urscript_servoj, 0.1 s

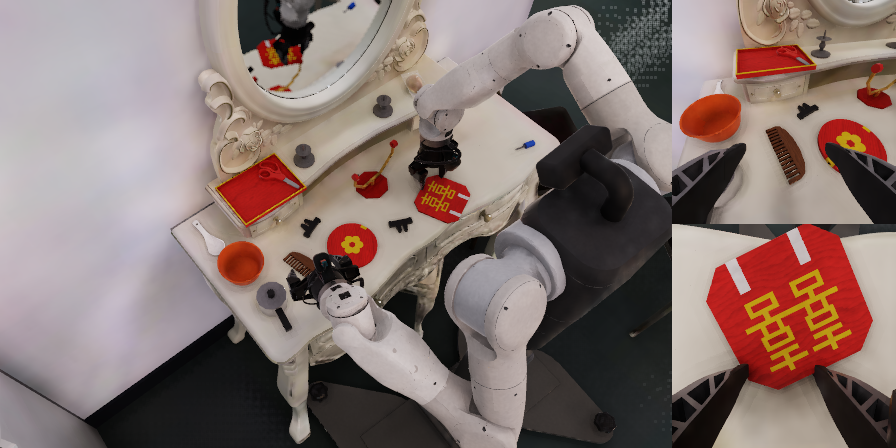R joints 24 -83 -71 -86 8 -34 23, 402 -134 152, -13 0 -99, 6 100 -1, 63. L joints 118 -80 -123 -134 5 50 -50, 352 294 250, 77 -24 -59, -28 -96 2, 82. Camera -124 614 1357, 41 -33 -85, -63 -77 0
servoj([0.4230, -1.4439, -1.2449, -1.5070, 0.1364, -0.5874, 0.4080]) # right
rq_move(59) # right
servoj([2.0513, -1.3922, -2.1458, -2.3399, 0.0788, 0.8754, -0.8773]) # left
rq_move(0) # left

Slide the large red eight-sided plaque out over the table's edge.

servoj([0.4292, -1.4592, -1.2277, -1.5287, 0.0717, -0.6038, 0.3835]) # right
rq_move(58) # right
